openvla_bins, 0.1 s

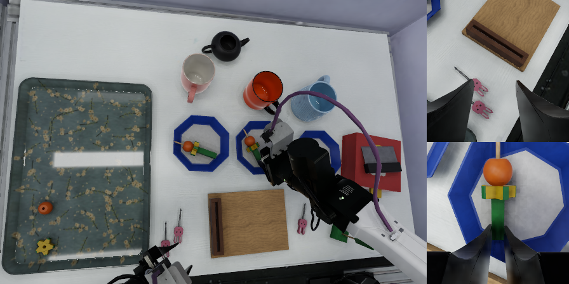R 132 51 709, -47 -36 81, 83 -50 26, 13. L -64 232 542, 70 -38 60, 58 79 -19, 48. Camera 708, 21 -15 -97

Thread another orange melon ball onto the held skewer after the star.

128 128 128 128 128 128 0 128 128 128 128 128 128 148
